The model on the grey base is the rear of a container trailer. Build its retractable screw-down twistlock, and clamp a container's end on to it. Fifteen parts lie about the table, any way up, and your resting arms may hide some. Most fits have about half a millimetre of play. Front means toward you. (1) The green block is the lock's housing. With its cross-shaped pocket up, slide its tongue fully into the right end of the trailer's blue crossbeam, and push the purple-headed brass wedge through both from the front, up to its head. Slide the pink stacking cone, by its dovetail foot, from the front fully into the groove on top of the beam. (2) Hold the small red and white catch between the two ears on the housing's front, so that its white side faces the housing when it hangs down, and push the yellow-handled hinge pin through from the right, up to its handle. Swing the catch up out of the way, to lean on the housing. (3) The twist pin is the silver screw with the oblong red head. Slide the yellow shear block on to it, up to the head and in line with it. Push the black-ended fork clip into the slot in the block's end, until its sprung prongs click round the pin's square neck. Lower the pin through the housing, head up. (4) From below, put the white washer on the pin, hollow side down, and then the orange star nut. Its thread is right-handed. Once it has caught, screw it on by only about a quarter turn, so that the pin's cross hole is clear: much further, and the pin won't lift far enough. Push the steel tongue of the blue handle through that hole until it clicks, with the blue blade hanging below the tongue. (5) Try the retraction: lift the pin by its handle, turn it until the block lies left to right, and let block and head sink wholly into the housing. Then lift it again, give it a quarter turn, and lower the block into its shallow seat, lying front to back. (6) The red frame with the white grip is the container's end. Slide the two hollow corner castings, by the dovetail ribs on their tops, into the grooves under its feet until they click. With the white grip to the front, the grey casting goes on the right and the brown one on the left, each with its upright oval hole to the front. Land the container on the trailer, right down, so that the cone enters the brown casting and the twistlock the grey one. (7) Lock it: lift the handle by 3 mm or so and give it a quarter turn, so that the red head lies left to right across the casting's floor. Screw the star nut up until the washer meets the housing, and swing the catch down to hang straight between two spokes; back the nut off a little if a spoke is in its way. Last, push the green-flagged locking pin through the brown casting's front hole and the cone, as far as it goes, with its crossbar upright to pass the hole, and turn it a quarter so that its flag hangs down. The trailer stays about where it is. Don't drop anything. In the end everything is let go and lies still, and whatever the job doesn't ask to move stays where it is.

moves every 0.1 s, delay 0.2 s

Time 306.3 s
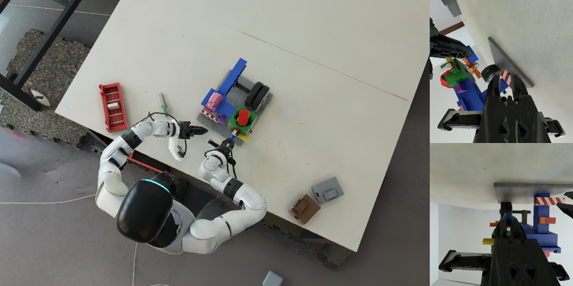C577 R516832329544558569416499554010e529794268 L492840338587549511450581530020e418811308

R504498506
R504498506
R504498506
R504498506
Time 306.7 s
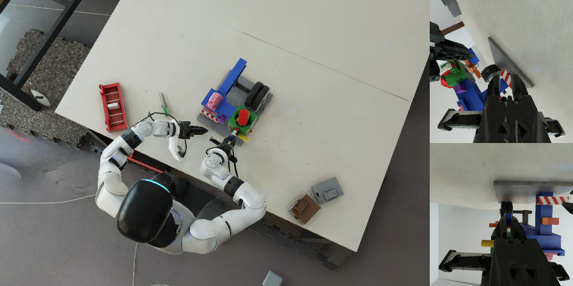C577 R517831330544558569416500554010e529794269 L492840338587549511450581530020e418811308

R504498504
R503497504502501500491
R504495504
R506493504503502499491e501493502
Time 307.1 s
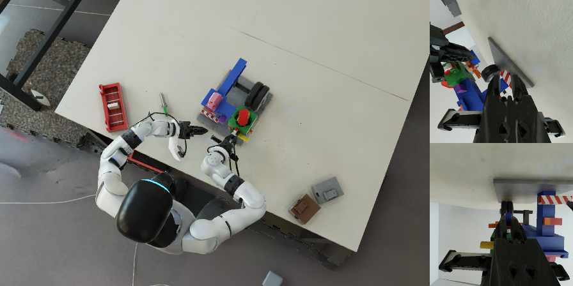C577 R518831332544558569416500554010e529793270 L492840338587549511450581530020e418811308

R503496503502501500491
R500500500500500500491
hold
hold
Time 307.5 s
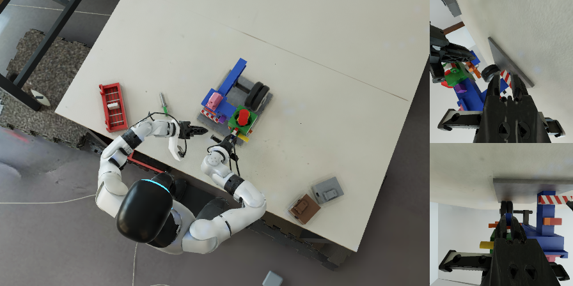C577 R517831332544558569416500554010e529793270 L493840338587549511450581530020e418811308

hold
hold
L503488500497501496500
L507475499495502493500
L511459497491504488500
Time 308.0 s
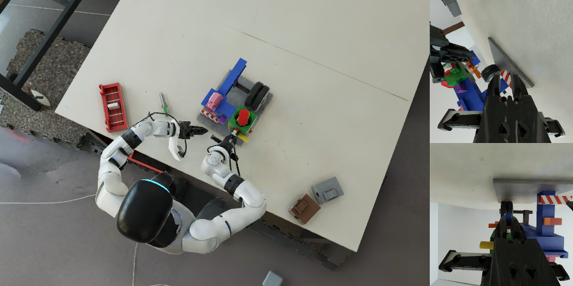C577 R517831332544558569416500554010e529792270 L493839338587548510451582530020e418810309

L512450495489505486500
L512448491489507487500
L512450488491509488500
L512453488495509492500
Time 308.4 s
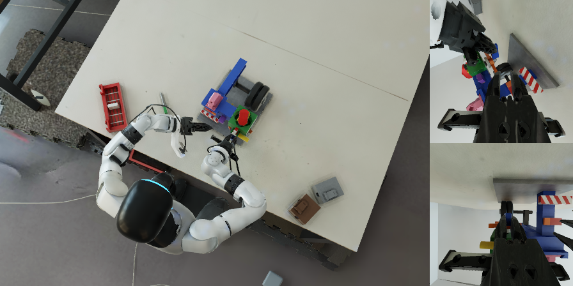C577 R517831332544558569416500554010e529792270 L497825336593537502464590525020e420807311

L513455490498508495500
L517454496502505499500
L520452500505503502500
L522452505509498506500
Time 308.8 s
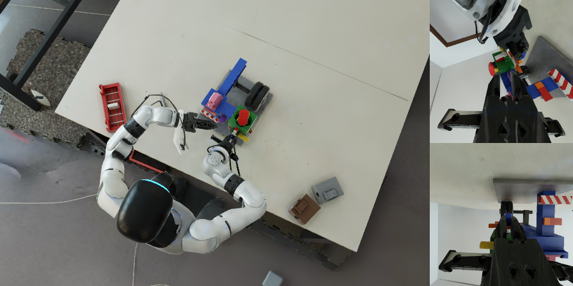C577 R517831332544558569416500554010e529792270 L503807333595528490475594525020e425801315

L523454508510494509500
L521460509510490509500
L518465510508488509500
L509482509504491506500
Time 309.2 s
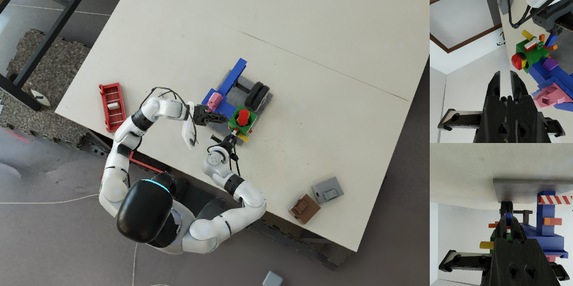C577 R517831332544558569416500554010e529792270 L511788333594535496469588537020e433790319

L503494506501495503500
L499503505
L499502503
L499502503
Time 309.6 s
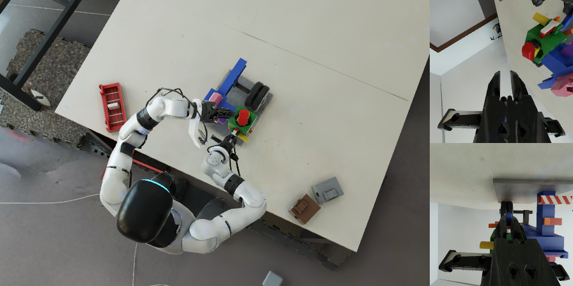C577 R517831332544558569416500554010e529792270 L515781335591540506461584539020e438783320

L499502503
L499502503
L499501502
hold
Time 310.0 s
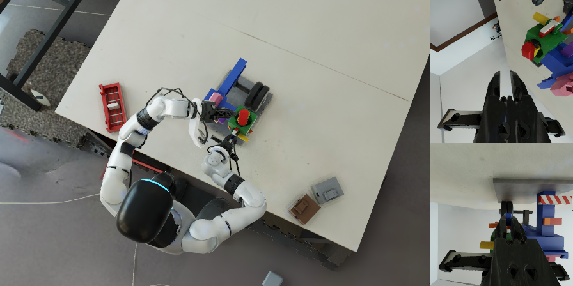C577 R517831332544558569416500554010e528792271 L515781336591540506461584539020e438783320

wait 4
R499500501500505500491
R498500502500511500491
R497500503500515500491
R497500503500515501491
R498500503500515501491
